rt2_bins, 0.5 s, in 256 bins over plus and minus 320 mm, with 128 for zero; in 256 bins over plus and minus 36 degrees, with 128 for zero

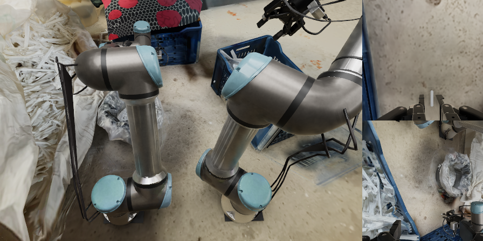R 490 -302 457, 0 58 -82, 0 82 58, 88. L 696 189 29, 0 6 -100, -100 -1 0, 21. Camera -172 16 934, 53 -2 -85, -2 -100 1

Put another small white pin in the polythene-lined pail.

0 128 128 128 128 128 128 1 127 129 126 123 128 129 194
